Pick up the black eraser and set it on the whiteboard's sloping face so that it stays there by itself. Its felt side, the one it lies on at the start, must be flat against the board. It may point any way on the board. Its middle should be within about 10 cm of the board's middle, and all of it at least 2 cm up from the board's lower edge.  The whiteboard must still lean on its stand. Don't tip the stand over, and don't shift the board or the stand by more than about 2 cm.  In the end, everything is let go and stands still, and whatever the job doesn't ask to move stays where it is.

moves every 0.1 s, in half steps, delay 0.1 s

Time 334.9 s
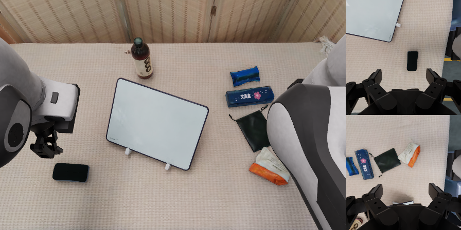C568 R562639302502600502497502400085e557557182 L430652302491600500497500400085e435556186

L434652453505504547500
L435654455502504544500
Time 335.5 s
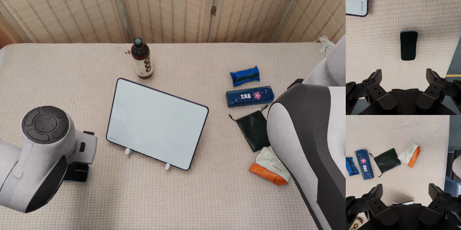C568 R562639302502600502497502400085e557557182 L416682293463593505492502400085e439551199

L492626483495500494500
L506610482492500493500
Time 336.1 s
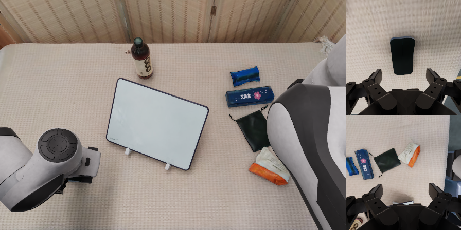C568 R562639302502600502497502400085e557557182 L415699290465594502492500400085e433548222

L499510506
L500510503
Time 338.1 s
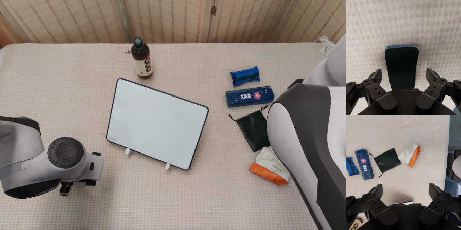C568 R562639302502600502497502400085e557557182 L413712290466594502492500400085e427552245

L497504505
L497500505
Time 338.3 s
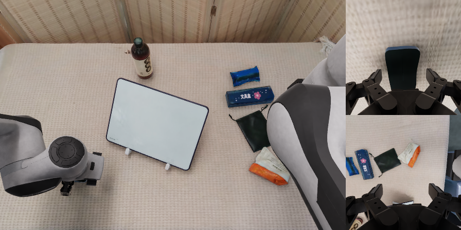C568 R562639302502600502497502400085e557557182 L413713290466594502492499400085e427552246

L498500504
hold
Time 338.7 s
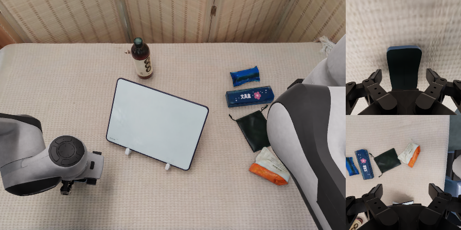C568 R562639302502600502497502400085e557557182 L413713291466594502492500400085e427552247

hold
L499500498500500500460
L499500498500500500460
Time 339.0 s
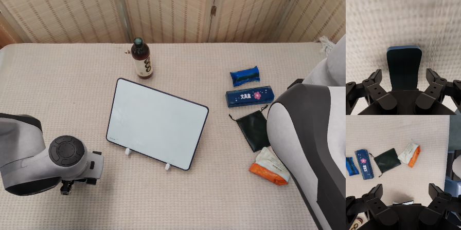C568 R562639302502600502497502400085e557557182 L413713291466594502492500400082e427552247

L497498500500500500460
L500498500500500500460
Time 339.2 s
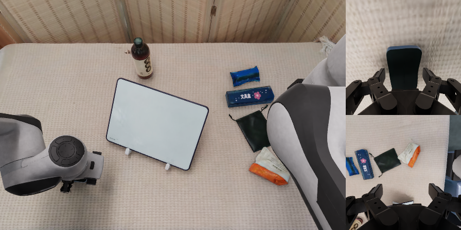C568 R562639302502600502497502400085e557557182 L413713291466594502492500400063e427552247

L500496500500500500460
L500496500500500500460
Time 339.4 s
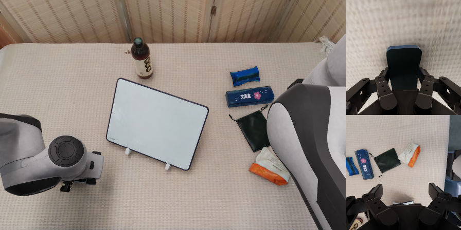C568 R562639302502600502497502400085e557557182 L413713291466594502493500400053e427552247

L500494500500500500460
L500494500500500500460
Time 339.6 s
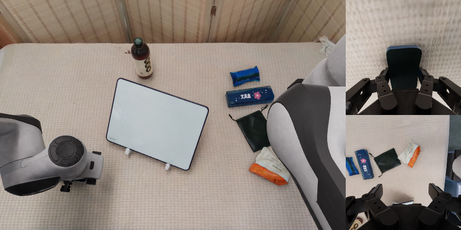C568 R562639302502600502497502400085e557557182 L413713291466594502493500400053e427552247

L500480500
L503464500
L510432502502496499490
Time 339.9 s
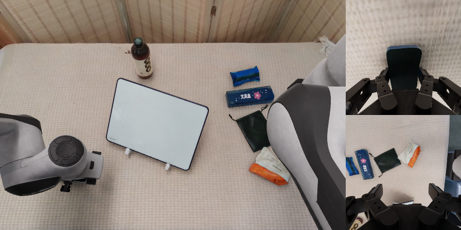C568 R562639302502600502497502400085e557557182 L413713291466594502493500400053e427552246

L518402503504492499490
L542372507515480496490
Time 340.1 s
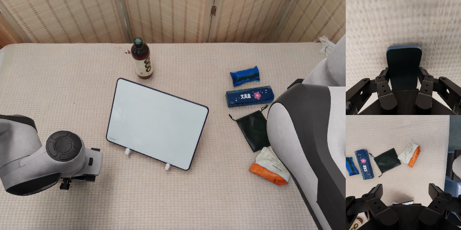C568 R562639302502600502497502400085e557557182 L414709293468595500497499400053e428550241

L562352507522468495490
L587352507528456487490
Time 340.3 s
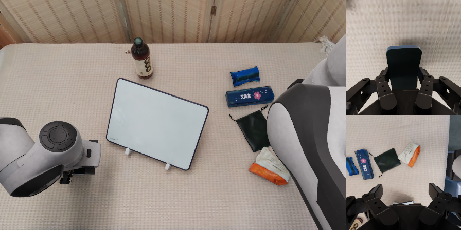C568 R562639302502600502497502400085e557557182 L417701297470595502505504400053e431549230

L607362506532448479490
L622384507533442471490
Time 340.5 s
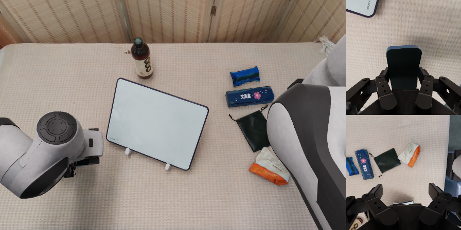C568 R562639302502600502497502400085e557557182 L421693299471596505515510402053e432548220

L624406508531436465490
L626428509527434460490
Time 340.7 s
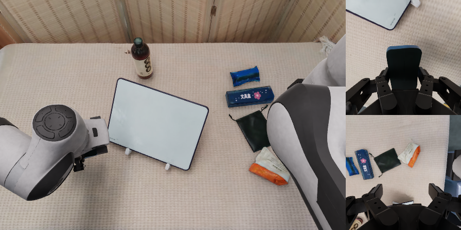C568 R562639302502600502497502400085e557557182 L432682304479597513534520408053e430549207

L627442511523432458490
L633454519520432458490
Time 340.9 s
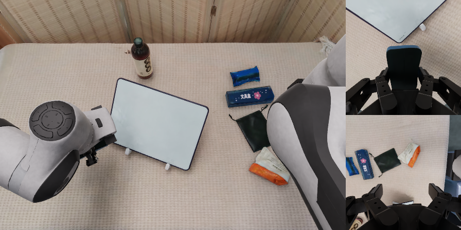C568 R562639302502600502497502400085e557557182 L441678306486598517552522417053e429550202

L639458529520434455490
L648468540516434453490
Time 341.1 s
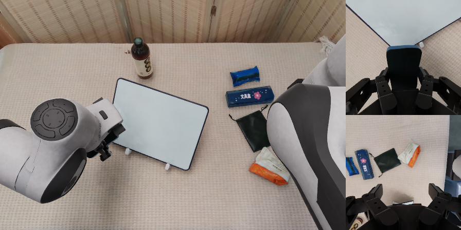C568 R562639302502600502497502400085e557557182 L450674309493597522567520429053e428550201

L653476546514436450490
L644490545509444457490
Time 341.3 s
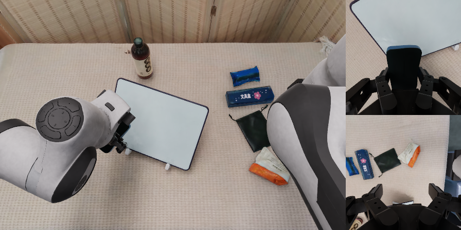C568 R562639302502600502497502400085e557557182 L460671312501596527580515442053e429550203

L633502544504454463490
L607510534500466472490
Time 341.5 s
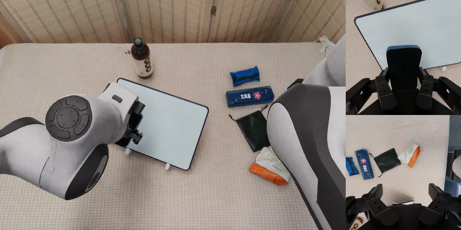C568 R562639302502600502497502400085e557557182 L469670316507595531588509453053e430549207

L587514528497474477490
L557512516496484485490
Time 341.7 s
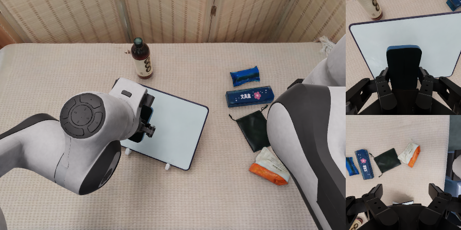C568 R562639302502600502497502400085e557557182 L475670319510594532591505459053e432548211

L536510507495492491490
L523506497498496494490
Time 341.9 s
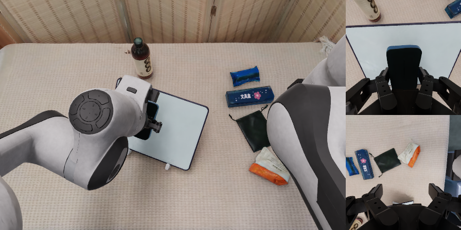C568 R562639302502600502497502400085e557557182 L478671321511594532593502463053e434548216

L519502492
L517500489
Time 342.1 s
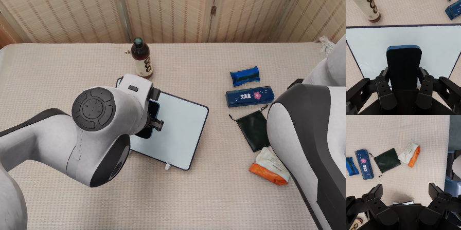C568 R562639302502600502497502400085e557557182 L479671321511594532593501463053e434548217

L516500487
L512500490
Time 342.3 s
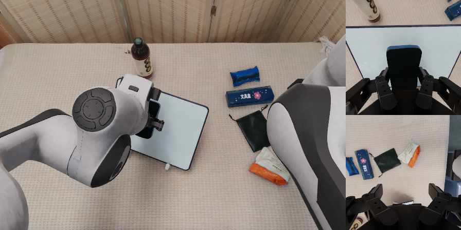C568 R562639302502600502497502400085e557557182 L479671321512594532593500464053e434548217

L508500491
L502500493
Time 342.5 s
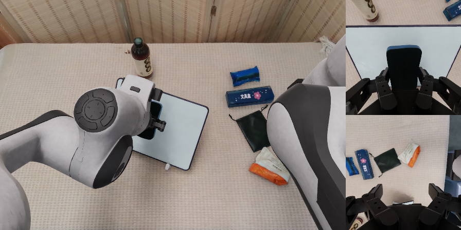C568 R562639302502600502497502400085e557557182 L481671320513594531593499464053e434548217

L499500496
L495500497
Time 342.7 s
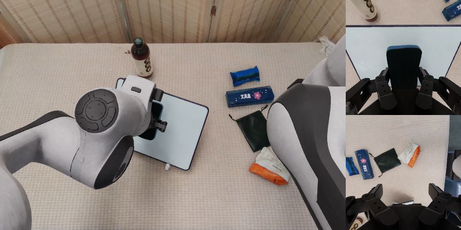C568 R562639302502600502497502400085e557557182 L481671320513594531593499464053e434548217

L495500497
L495500497
L495498497
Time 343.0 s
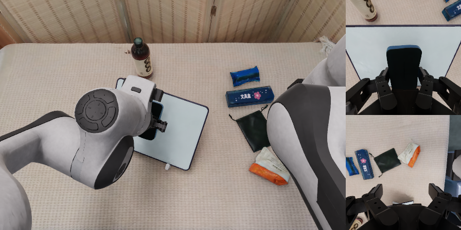C568 R562639302502600502497502400085e557557182 L481672320513594531593499464053e434548217

L496498498
L496498498
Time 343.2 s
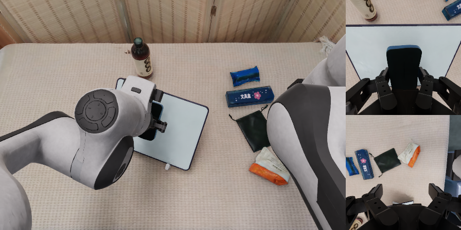C568 R562639302502600502497502400085e557557182 L481672320513594531593499464053e434548217

L497496500
L497496500
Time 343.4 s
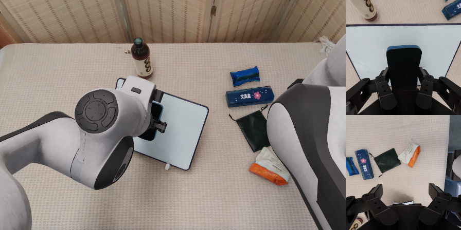C568 R562639302502600502497502400085e557557182 L481672320513594531593499463053e434548217

L497496500
hold
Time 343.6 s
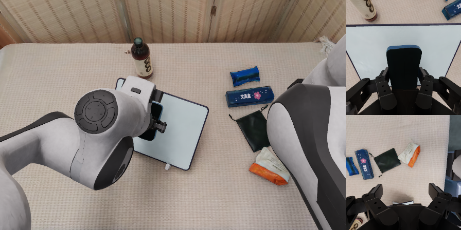C568 R562639302502600502497502400085e557557182 L481671320513594531593499463053e434548216

hold
hold
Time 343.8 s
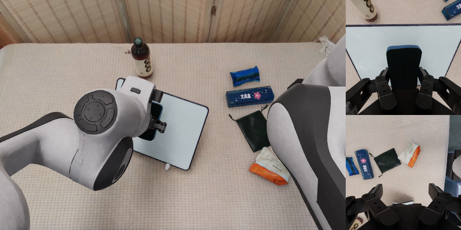C568 R562639302502600502497502400085e557557182 L481671320513594532593499463053e434548216

hold
hold
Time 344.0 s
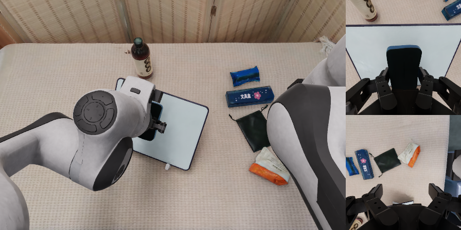C568 R562639302502600502497502400085e557557182 L480671320513594532593499463053e434548216

L498522504
L499544506
L502568512
L504588517
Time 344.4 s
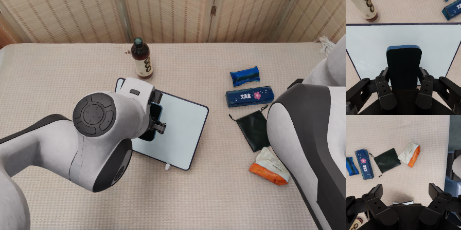C568 R562639302502600502497502400085e557557182 L480674319513594533593499464053e435548218

L506588523
L510582528
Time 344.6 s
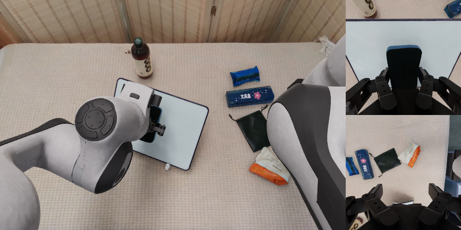C568 R562639302502600502497502400085e557557182 L480677320513594533593499464053e436548222

L515564529
L519546531
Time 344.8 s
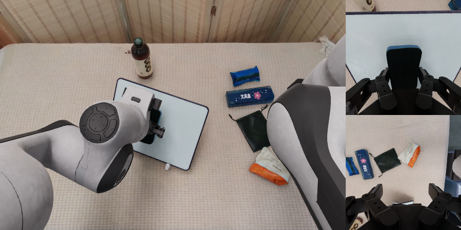C568 R562639302502600502497502400085e557557182 L479684321513594532593500463053e439548229

L521532529
L520522525
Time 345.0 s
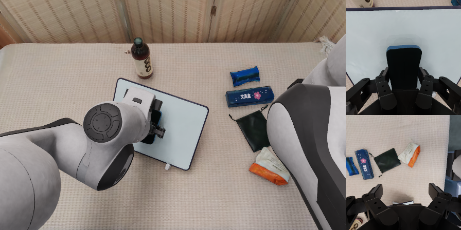C568 R562639302502600502497502400085e557557182 L479686322512594532593500463053e440549233

L519516521
L517514517
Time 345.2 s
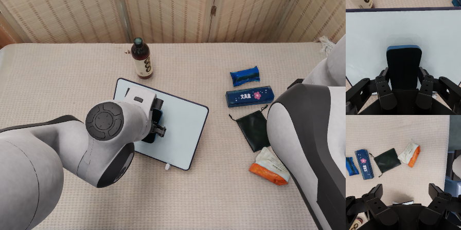C568 R562639302502600502497502400085e557557182 L480686323512594532593500463053e440549234

L514512514
L514512514
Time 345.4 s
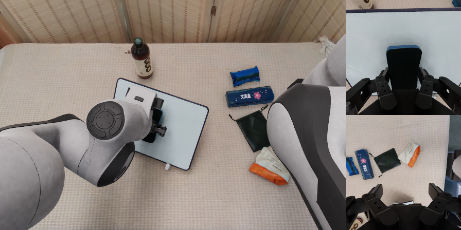C568 R562639302502600502497502400085e557557182 L480687323512594532593500463053e441549234

L514512512
L513512510
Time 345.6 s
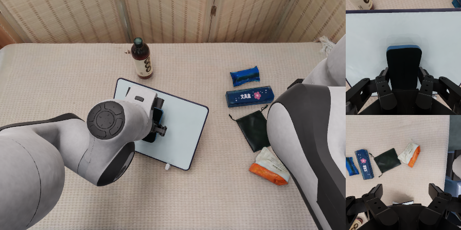C568 R562639302502600502497502400085e557557182 L480687323513594532593500463053e441549235

L509510508
L505506506
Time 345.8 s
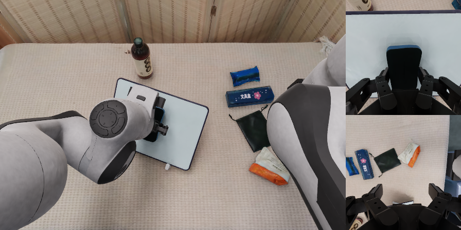C568 R562639302502600502497502400085e557557182 L481688324513594532593500463053e441550237

hold
hold
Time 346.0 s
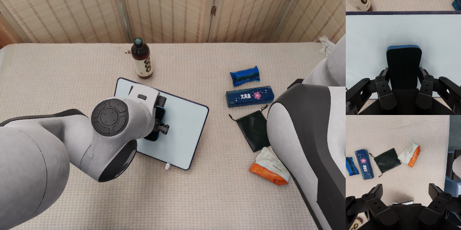C568 R562639302502600502497502400085e557557182 L482688325513594532593499464053e441550238

hold
hold
L499500498500500500532
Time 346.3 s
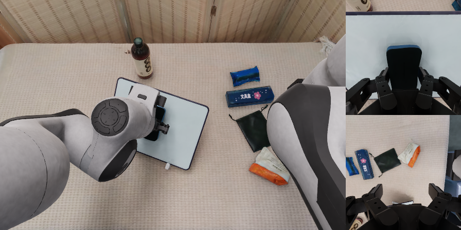C568 R562639302502600502497502400085e557557182 L482688325513594532593499464053e441550238

L499500498500500500532
L497500497500500500532
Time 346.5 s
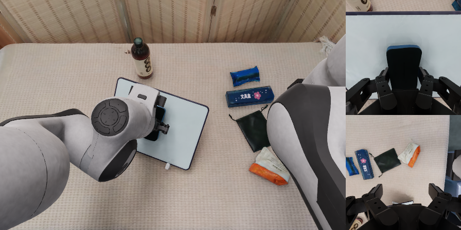C568 R562639302502600502497502400085e557557182 L482688324513594532593499464061e441550238

L499498498500500500524
L495480491500500500515
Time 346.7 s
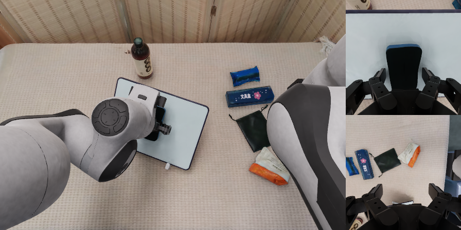C568 R562639302502600502497502400085e557557182 L482689324513594531593499464078e441550238

L492464483502500499507
L489418473
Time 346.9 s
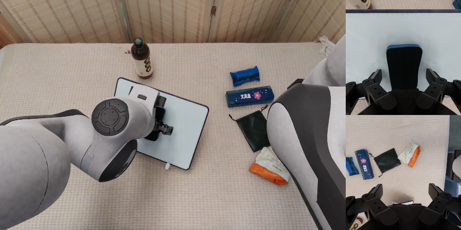C568 R562639302502600502497502400085e557557182 L482688325513594531593499464085e441550237

L486378460
L486356454
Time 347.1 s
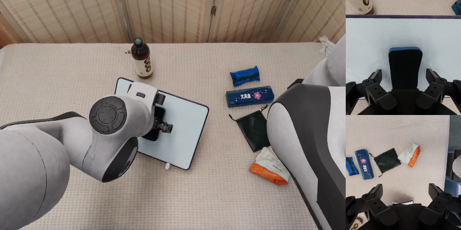C568 R562639302502600502497502400085e557557182 L481683325513594532594499465085e440549232

L486350454
L488390456
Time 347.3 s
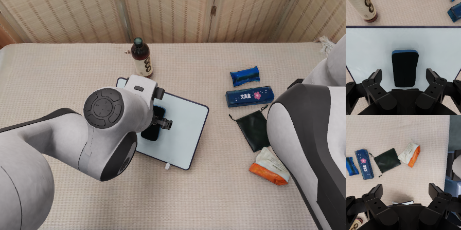C568 R562639302502600502497502400085e557557182 L481673325512594533594500465085e437548222

L490434459
L494474461
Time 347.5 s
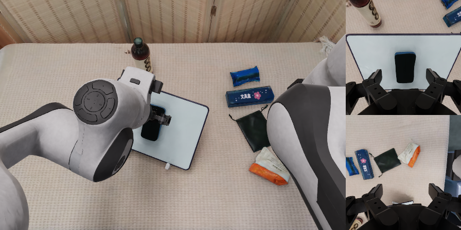C568 R562639302502600502497502400085e557557182 L480665324512593534594501465085e434548214

L496498463494504499500
L498504466493504498500
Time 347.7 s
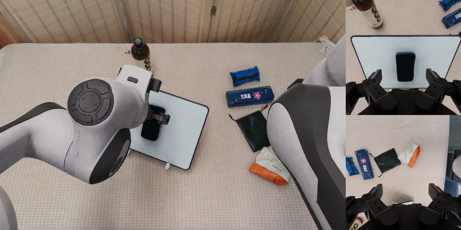C568 R562639302502600502497502400085e557557182 L480664323512593535594501465085e433548212

L499502470493504498500
L500496474
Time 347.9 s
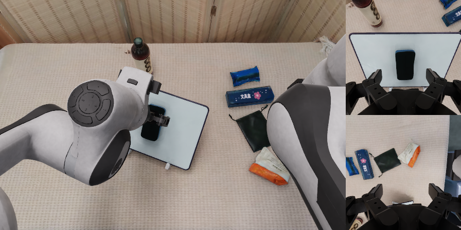C568 R562639302502600502497502400085e557557182 L480665322512594533593500464085e433548211

L499492483
L498492491
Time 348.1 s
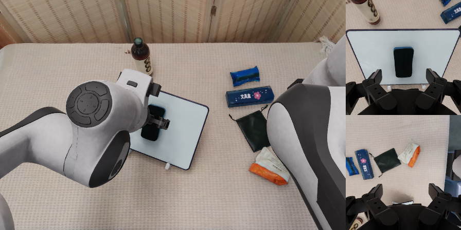C568 R562639302502600502497502400085e557557182 L480665320513594531593499464085e432548211

L497494497
hold
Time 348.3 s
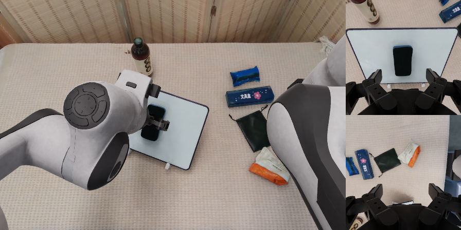C568 R562639302502600502497502400085e557557182 L480664319514594532593499463085e431549209

hold
L501504502
